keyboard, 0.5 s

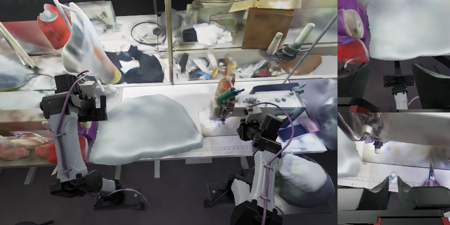R 331 755 374, -14 61 78, 98 1 17, 18. L -331 619 369, -1 87 49, 100 -1 4, 87. Camera 932, -2 84 54, 100 3 0

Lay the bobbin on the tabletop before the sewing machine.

R> a22 f51 s8 e2 l1 x18
